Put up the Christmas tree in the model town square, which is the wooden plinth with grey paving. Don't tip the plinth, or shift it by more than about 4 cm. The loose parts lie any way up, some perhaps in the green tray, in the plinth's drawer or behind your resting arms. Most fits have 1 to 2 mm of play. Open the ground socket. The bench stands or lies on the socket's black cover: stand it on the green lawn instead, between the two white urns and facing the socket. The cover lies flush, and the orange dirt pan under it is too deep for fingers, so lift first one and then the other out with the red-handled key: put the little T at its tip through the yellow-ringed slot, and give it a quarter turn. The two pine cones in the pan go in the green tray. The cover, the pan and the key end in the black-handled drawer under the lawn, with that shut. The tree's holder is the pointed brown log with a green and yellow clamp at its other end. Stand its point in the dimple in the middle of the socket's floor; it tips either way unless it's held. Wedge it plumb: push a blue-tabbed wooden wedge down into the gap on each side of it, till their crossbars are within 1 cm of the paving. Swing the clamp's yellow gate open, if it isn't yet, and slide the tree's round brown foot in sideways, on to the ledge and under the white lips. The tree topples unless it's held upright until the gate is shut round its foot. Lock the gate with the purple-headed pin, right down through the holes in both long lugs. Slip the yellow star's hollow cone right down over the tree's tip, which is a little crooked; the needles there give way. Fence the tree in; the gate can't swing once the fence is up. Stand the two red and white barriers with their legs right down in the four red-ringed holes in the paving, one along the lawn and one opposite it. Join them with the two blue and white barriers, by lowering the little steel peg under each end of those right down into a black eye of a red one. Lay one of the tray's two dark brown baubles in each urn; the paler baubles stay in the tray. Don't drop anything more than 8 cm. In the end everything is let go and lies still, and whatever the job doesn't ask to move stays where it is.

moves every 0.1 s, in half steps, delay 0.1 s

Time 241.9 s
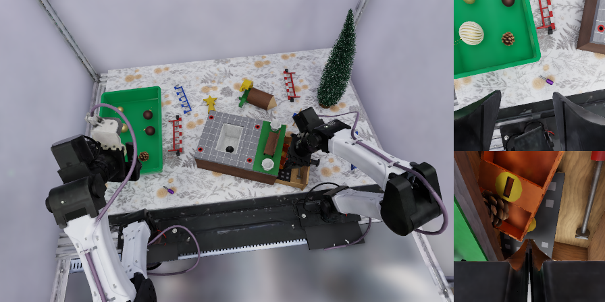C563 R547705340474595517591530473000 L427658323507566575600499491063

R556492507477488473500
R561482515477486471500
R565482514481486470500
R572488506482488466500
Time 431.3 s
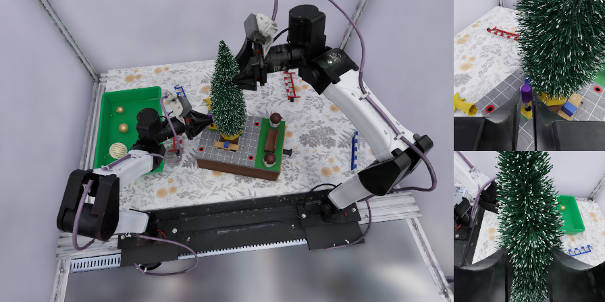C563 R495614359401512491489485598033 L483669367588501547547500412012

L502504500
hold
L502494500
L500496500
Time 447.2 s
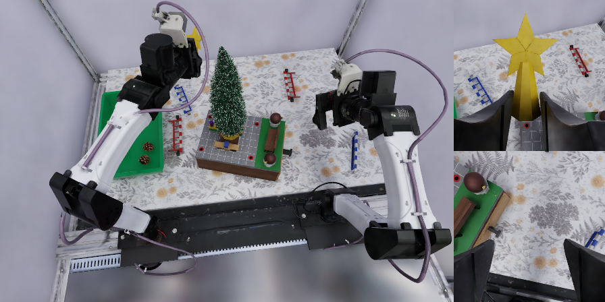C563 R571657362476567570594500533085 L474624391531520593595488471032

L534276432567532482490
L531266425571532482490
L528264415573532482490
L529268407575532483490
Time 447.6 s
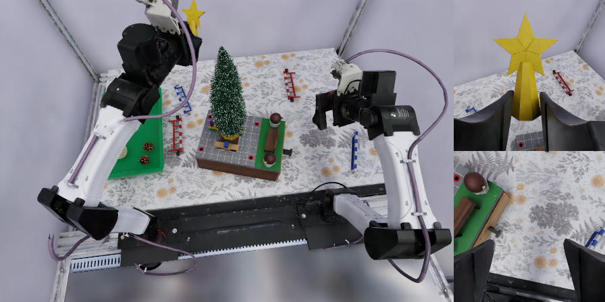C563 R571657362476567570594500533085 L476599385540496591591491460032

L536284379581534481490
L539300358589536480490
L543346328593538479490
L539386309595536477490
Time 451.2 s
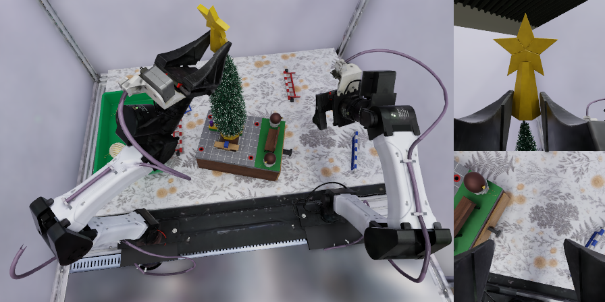C563 R571657362476567570594500533085 L494575345554424537574521436032

L502524516
L502530518
L503536523498502498490
L507542525
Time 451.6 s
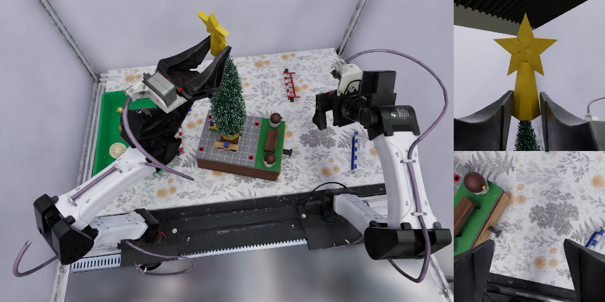C563 R571657362476567570594500533085 L494579345553423537574520436032

L507546527
L507544525
L503542523
L503542523
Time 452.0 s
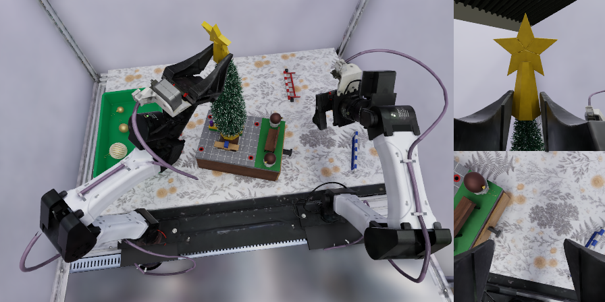C563 R571657362476567570594500533085 L495585348553424537574520436032

L503542523
L505544525498502500490
L507542527496502502490
L507534525494502501490
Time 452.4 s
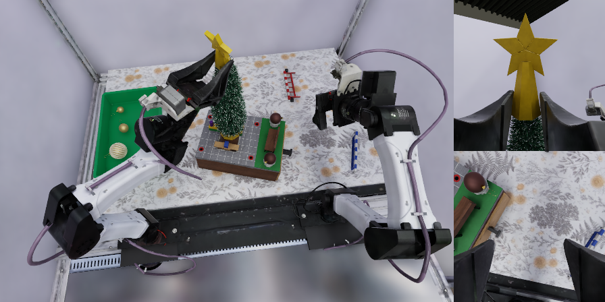C563 R571657362476567570594500533085 L495591350553424537574521436032

L507526523492500503490
L504518519494500501490
L504514517494500501490
L504514517494500501490
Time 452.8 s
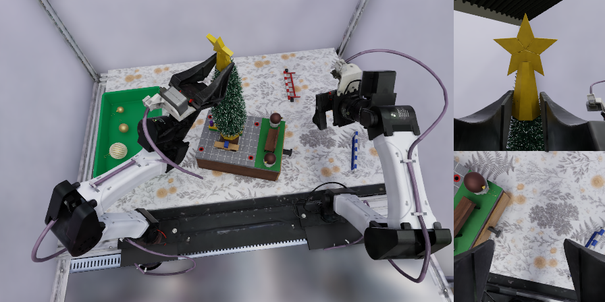C563 R571657362476567570594500533085 L496593351554424538574521436032

L504514517494500501490
L504514517494500501490
L504514517494500501490
L504512515
L503510512
L501504506
hold
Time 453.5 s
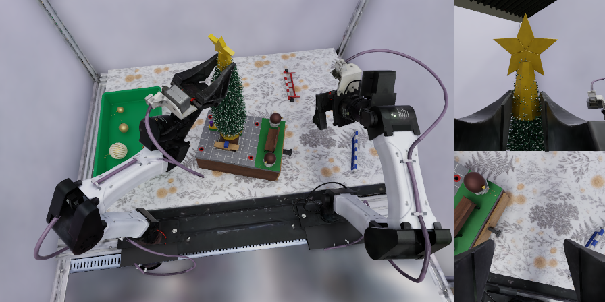C563 R571657362476567570594500533085 L496594353554425539574520435032

hold
hold
L500502502500500502525
L500500502500500502525
L500500502500500502525
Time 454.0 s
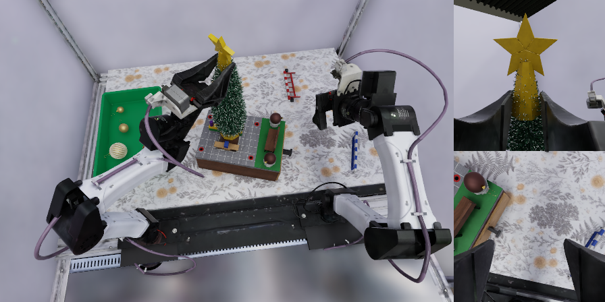C563 R571657362476567570594500533085 L496594353554425539574519435053

hold
hold
hold
hold
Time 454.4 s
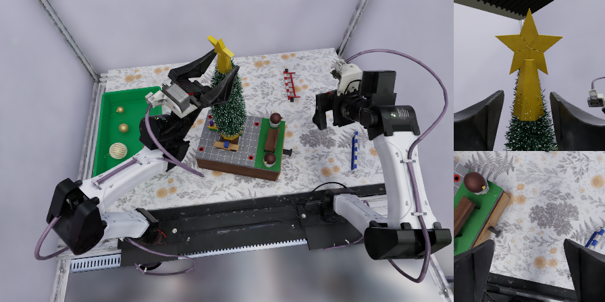C563 R571657362476567570594500533085 L496595353554426540574519435056

L500496496
L498496496
L498496496
L498496496
L498496496
L498496498
L498496498
L498496498
L498496498
L498496498
L498496498
L498496498
L498496498
R499502528504504500471 L488498486502502498500
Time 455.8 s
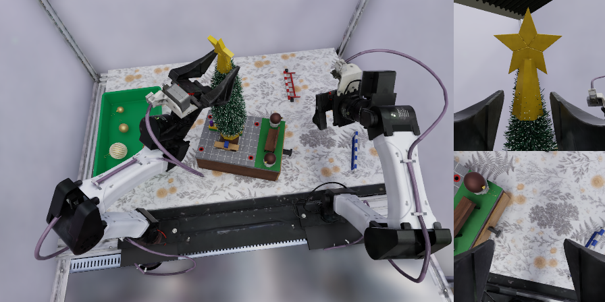C563 R571657362476567570594500533085 L496595353555426540574520435056

R497506556508508501471 L475502475504502496500
R494522598508512501479 L454512460
R493536628510516499500 L439526451
R489556646506518499500 L437550470470506502500
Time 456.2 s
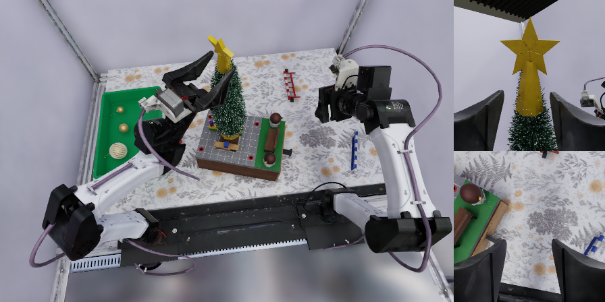C563 R571660372478567571595500530056 L491596349554425539574520436056

R490568652502520498500 L442568493441510507500
R490570652502522498500 L455548519419516506500
R490568652502522498500 L471538541405520507500
R490554654506522499500 L488530565395522506500
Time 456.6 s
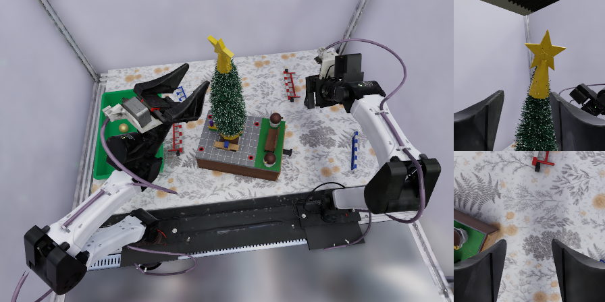C563 R569676392484574566597501522056 L478594344554433551572505431056

R487540660510520499500 L494520572389524503500
R487538660510520499500 L504516603393522501490
R488544656508520497500 L513512632399522502490
R487556647502520496500 L525518662415520502492
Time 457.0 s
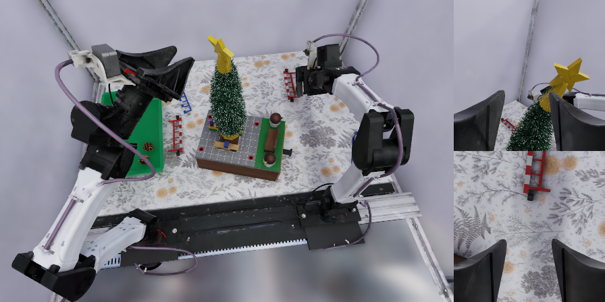C563 R567687414489575565599502514056 L474583354557455569567477429047

R488564638498520496500 L534530675427518501500
R487562625496518496500 L539572650440518499500
R489560611496516496500 L536594617450518496500
R494546588500512496500 L532618568461516493500
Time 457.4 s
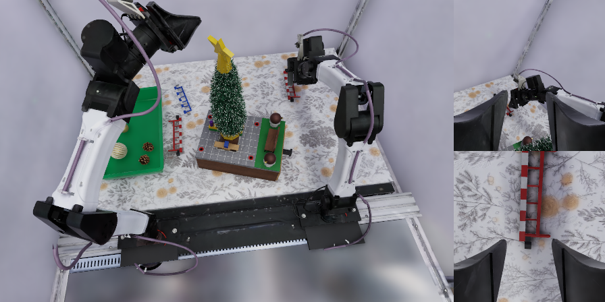C563 R565699436494577564600501507056 L478591382562481576563454438047

R498536566502508498500 L529628542470516494500
R502520534502506498500 L529650530472514495500
R502504518 L527658527472512495500
R505494509 L525656525474510495500
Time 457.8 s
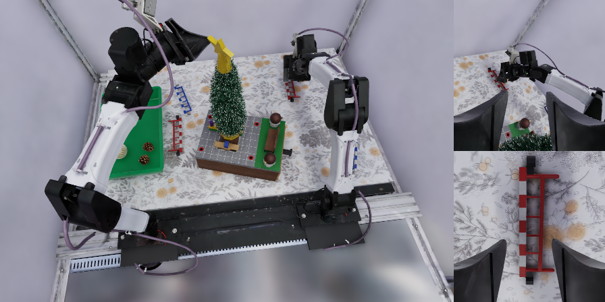C563 R564706443496577563600502505056 L482615388566496575559440445047

R505488509504504496500 L525652527476510495500
R503488508504504496500 L525650527478508495500
R505488509504504496500 L525648525478508497500
R503490506 L522620519482508498500
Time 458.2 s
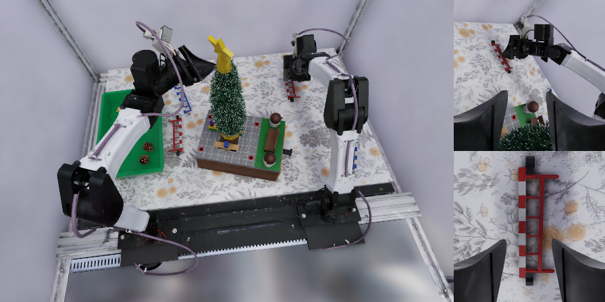C563 R564705443497577564600501504056 L484640391567508573557431455047

R502494504 L520592515488508497500
R500496502 L515552508496506498500
R498496502 L510528503500504498500
R496496502 L508512501
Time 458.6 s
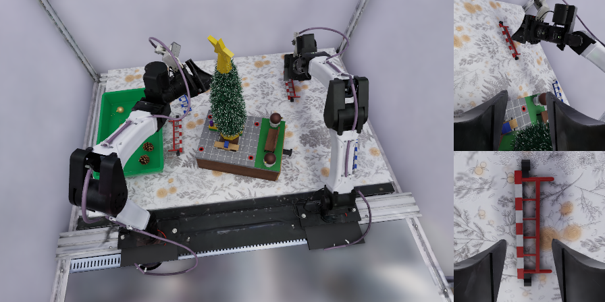C563 R565705444498577564600500503056 L485652393568515572557428461047

R496496502 L508508501
R496496502 L508508501
R496498502 L508508501
L508510501
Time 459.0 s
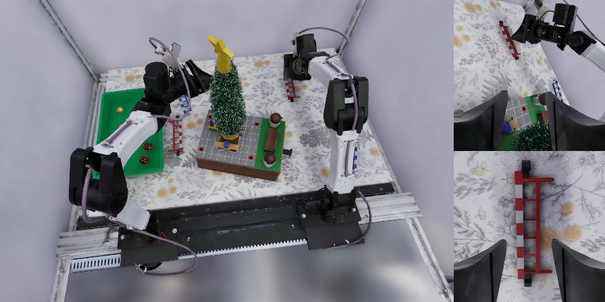C563 R565705444498577564600500503056 L485651393568514572557428460047

L508510501
L508510501
L506510499
L504506498
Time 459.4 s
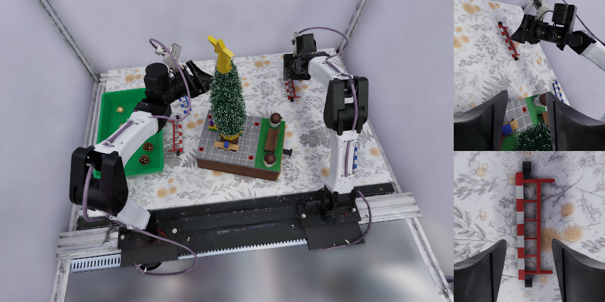C563 R565704444498576565600500503056 L485652393569513571556428459047

hold
hold
hold
hold
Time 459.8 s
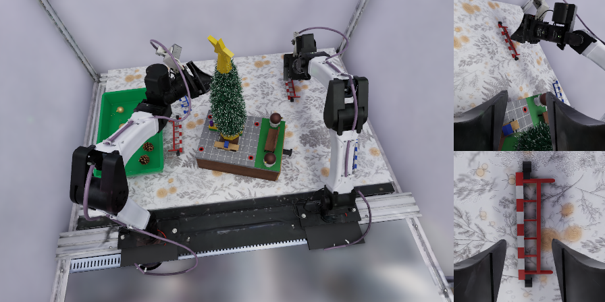C563 R565704444498576565600500503056 L485653393569513571556428459047

hold
R494516517500498498500
R488532537502498496500
R494550548
R503574545496500496500
R511576529492502497500
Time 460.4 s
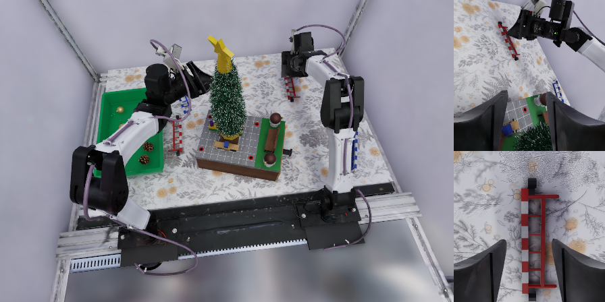C563 R563708450497574567600500504056 L485653393569513571556428459047

R513562524492502497500
R515536512494502497500
R513518506
R514512498
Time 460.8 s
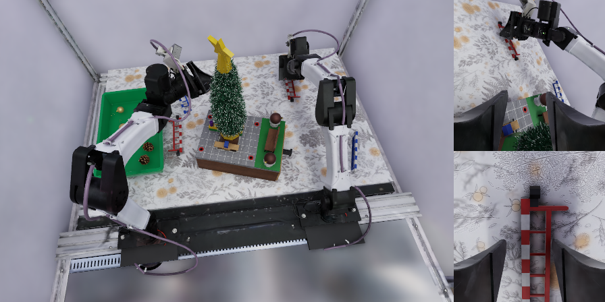C563 R562714454498575566600500504056 L485653393569513571556428459047

R515514496494502497500
R517516494494502497500
R515516494494502497500
R513520491494502497500
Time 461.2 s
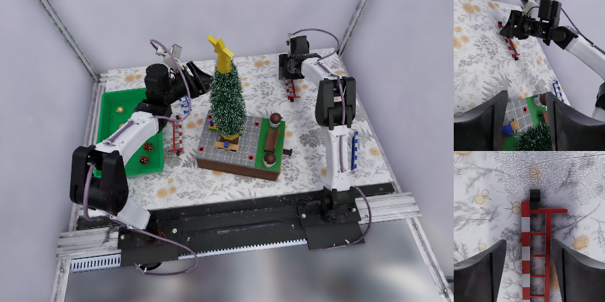C563 R562713454498575566600500504056 L485653393569513571556428459047

R509518491494500497500
R509516493494500497500
R507512495
R506506497
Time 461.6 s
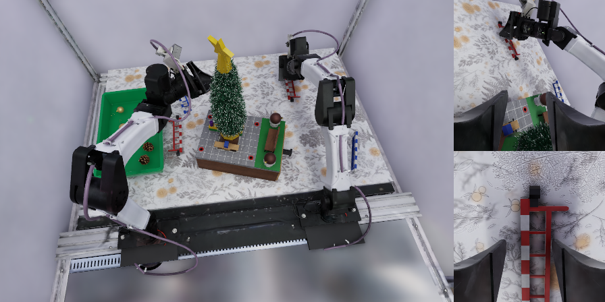C563 R562715453498577564600500504056 L485653393569513571556428459047

R506500501
R506496503
R506496503
R504496502
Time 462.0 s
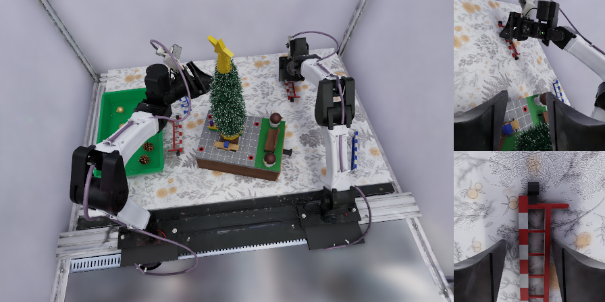C563 R563716453499577564600499504056 L485653393569513571556428459047

hold
hold
R496498502
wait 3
R498500500502500500460 L510498517502498500500
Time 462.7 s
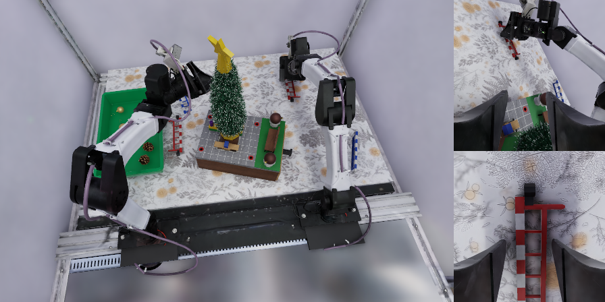C563 R564715453499577564600499503056 L485653393569513571556428459047

R498500500500500500460 L522498533
R498488496500500500460 L533502542
R501474494498500500466 L543500547
R501446494498500500466 L528494536
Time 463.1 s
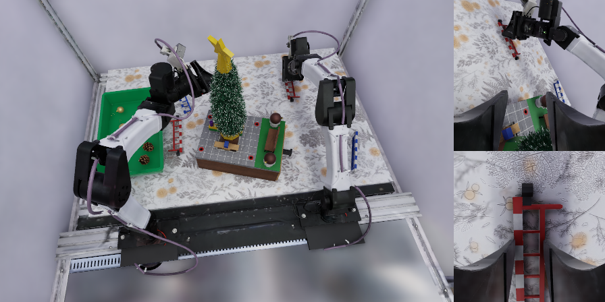C563 R564715453499577564600499503035 L489656396570515570556428460047

R500418496500500500466 L515484526
R469386488509508513490 L504478519506496499500
R439368473513514526490 L500476518506496499500
R407358449518524538490 L500476516506496499500
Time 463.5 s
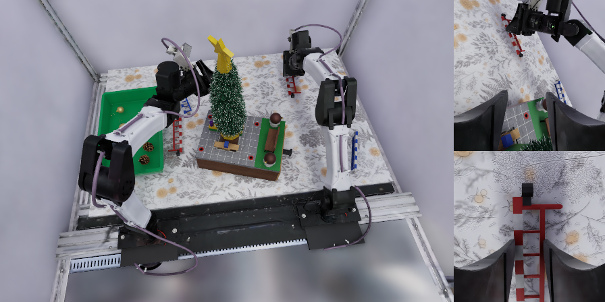C563 R563708453499577564600501501035 L491656398570515570556428460047

R383338436524530549490 L500480516504496498500
R367330430528534554490 L501486512
R365334436531536558490 L501496508
R376344441531540560490 L500502504
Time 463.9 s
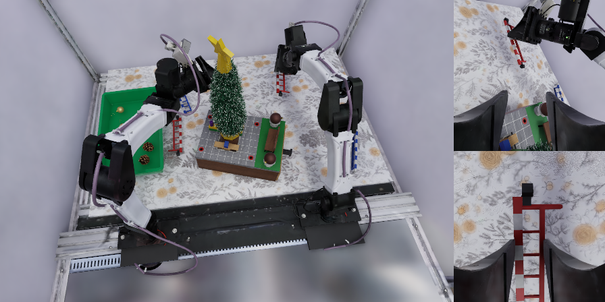C563 R545689442492571570598520490035 L491653399569513572557429459047

R386360438529542562490 L500504502
R391364435527544562490
R391362433527542564490
R397362435527540562490
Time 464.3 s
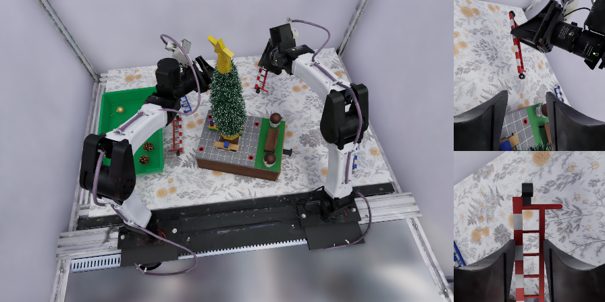C563 R528674432489562577587543478035 L491654400568514572557428459047

R407366439525538557490
R429388449522532549490
R448410460517528540490
R477436475513520528490
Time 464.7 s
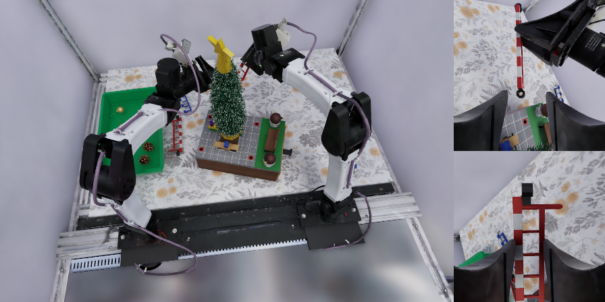C563 R513661424486553584574562473035 L491654400568514572557428459047

R495452487510516519490
R505458493509512513490
R507460493509508511490
R505462491509506509490
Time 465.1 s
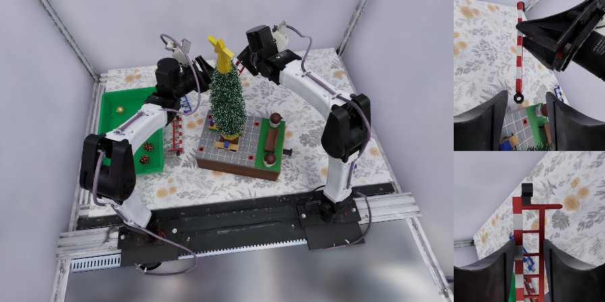C563 R512660424488552585569565470035 L491654400568514572557428459047

R503462490509504509490
R503464490509504507490
R499472492507502507490
R496488496
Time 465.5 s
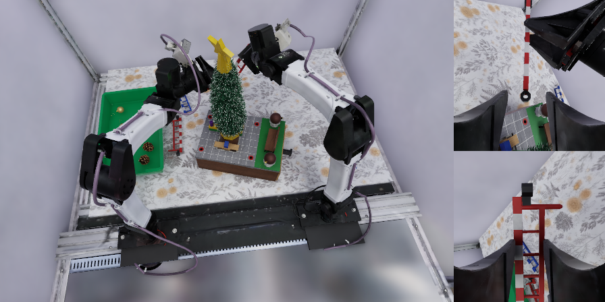C563 R513654423489548587566569471035 L491654400568514572557428459047

R494504499
R496516502
R498514502
R498512502
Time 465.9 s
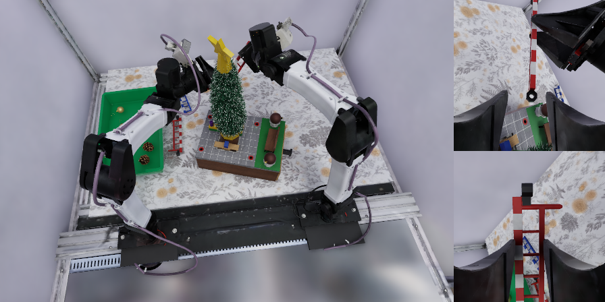C563 R512653422488547588565570471035 L491654400568514572557428459047

R498512502
R498512502
R498512502
R498512502
R498512502
R498512502
R498512502 L508496503507500507500
R498510502 L513490506512500516500
R498510502 L526490519514498514500
R498506500 L535496530511498511500
L536514538505498509500
L534530540499498508500
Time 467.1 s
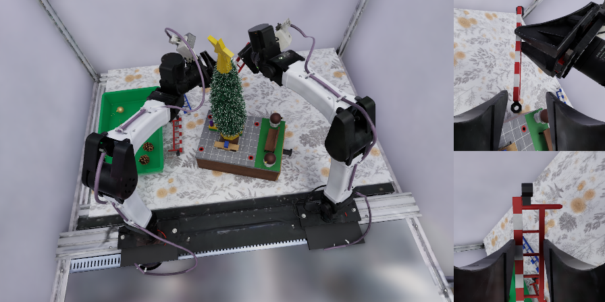C563 R512655423488548587566570471035 L496650403568511572559433455047

L528528534499500506500
L527516527
L518508516
L511504509
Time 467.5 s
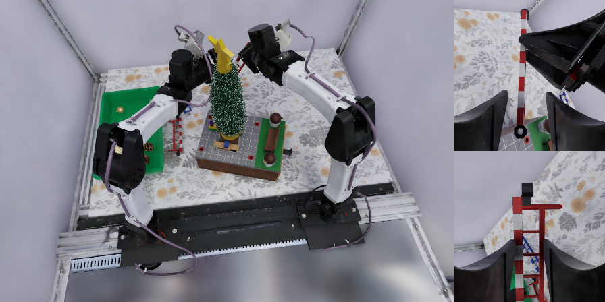C563 R512655423488548587566570471035 L500653408568513572560433456047

L506506503
L502508502
L504508500
L504508500
L504508500
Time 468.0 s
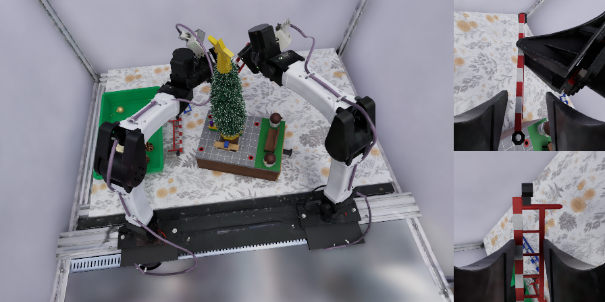C563 R512655422488548587566570471035 L500652408568513572560434455047

L502508500
L500506500
hold
hold
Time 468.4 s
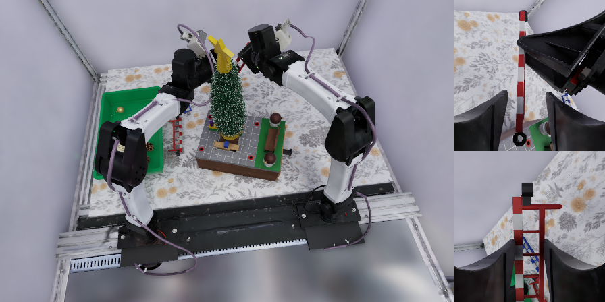C563 R512655422488548587566570471035 L501653408568514572561435455047

hold
L494508503
L489516507496498502500
L489516507
L491514505
L494510503
L494506503
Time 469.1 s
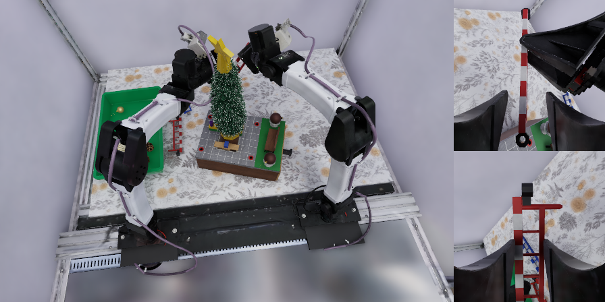C563 R512655422488548587566570471035 L501655408568515572561435456047

L494504503
L494504503
L494504503
L496502504
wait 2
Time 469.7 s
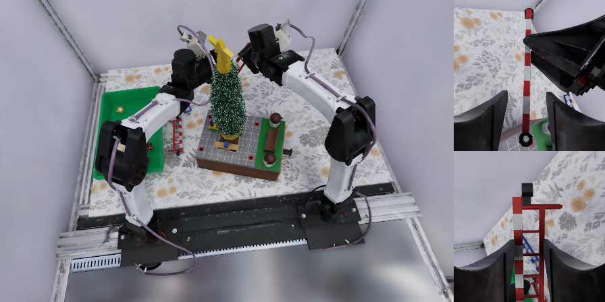C563 R512655422488548587566570471035 L500655409567515572562434456047

hold
hold
hold
L500498498502500500460
L500498498502500500460
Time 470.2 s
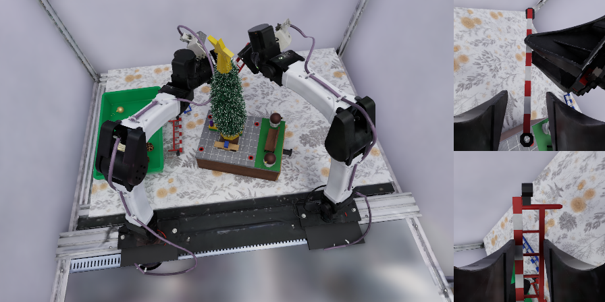C563 R512655422488548587566570471035 L500655409567515572562434457036

L500500498502500500464
L500500500500500500493
L500500500500500500494
L500500500500500500494
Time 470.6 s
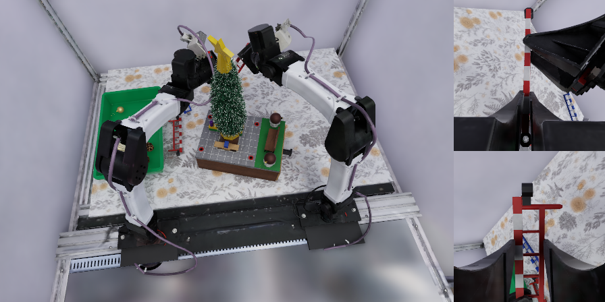C563 R512655422488548587566570471035 L500655408568515572561434456006

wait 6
R502498500500500500520
R502498500500500500520
R500498500500500500519
hold
hold
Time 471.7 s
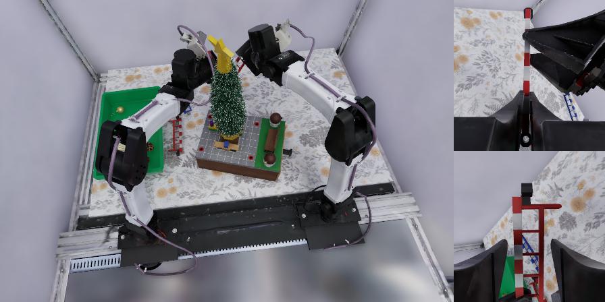C563 R512655422488548587566570471054 L500655409568515572562435456006

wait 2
R505490478
R509482457498502498500
R511472437
R515462425
R517460427500504500500
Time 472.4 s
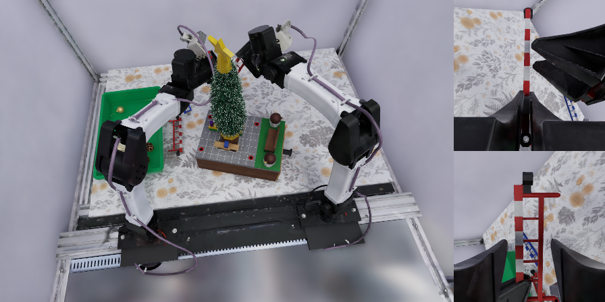C563 R511651415486547587566570473054 L500655409568515572562435456006

R520468434500504500500
R519490458498506498500
R515508478496506498500
R513520493495508495500
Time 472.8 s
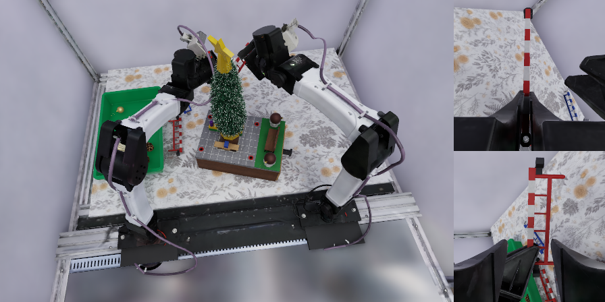C563 R513643407484544588565572475054 L500655409568515572562435456006

R510526499493506495500
R508524499495506495500 L485508492499496506494
R508522501495506495500 L469518486499494512494
R506520501496506498500 L443524473500492520494
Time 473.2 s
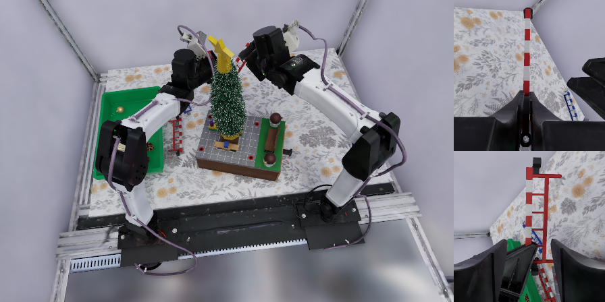C563 R513644407486546588566571474054 L500657408567517572563435457006

R504516500 L418518460503490527494
R500514500 L382500440512484536494
R498508502 L362484427519482543494
R498504502 L364488407520478549494
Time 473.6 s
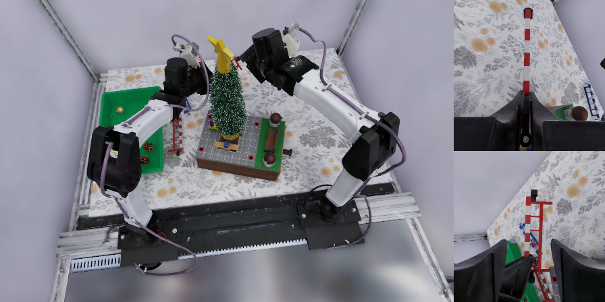C563 R514646407488547588565570471054 L485664402558528576575445463006

R498504502 L375500399520476553494
R498504502 L420530378515470560494
R498504502 L451552365513464564494
R498504502 L485560357513466562494
